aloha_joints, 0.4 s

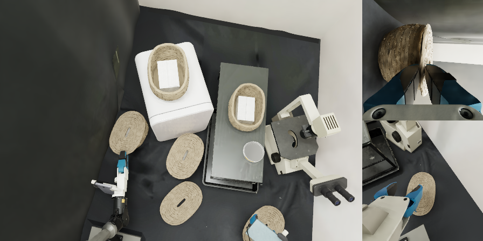R joints -35 45 -32 4 42 126, 206 -409 116, 52 -37 -77, -51 -86 7, 73. L joints -19 92 -15 -41 -61 62, 425 273 99, 95 24 -22, 21 6 98, 7. Camera 306 -25 1232, 28 4 -96, 16 -99 0
[-0.334, 1.598, -0.270, -0.713, -1.070, 1.083, 0.05, -0.614, 0.793, -0.566, 0.073, 0.734, 2.196, 0.56]

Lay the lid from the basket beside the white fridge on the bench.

[-0.350, 1.533, -0.267, -0.715, -1.128, 1.123, 0.00, -0.614, 0.793, -0.566, 0.073, 0.734, 2.196, 0.55]
